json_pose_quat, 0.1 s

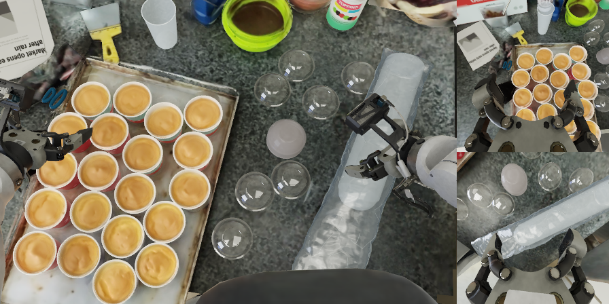R 423 -230 171, 39 27 -88, 64 -77 4, 120. L 456 350 239, 77 -21 -60, -26 -96 -1, 121. Camera 190 41 916, 29 0 -96, 0 -100 0
{"right": {"position": [0.423, -0.230, 0.171], "rotation": [0.063, -0.910, -0.336, -0.236], "gripper": 0.120}, "left": {"position": [0.456, 0.350, 0.239], "rotation": [0.056, 0.887, -0.121, 0.442], "gripper": 0.121}}

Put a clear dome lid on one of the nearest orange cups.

{"right": {"position": [0.410, -0.163, 0.147], "rotation": [0.089, -0.859, -0.461, -0.206], "gripper": 0.114}}
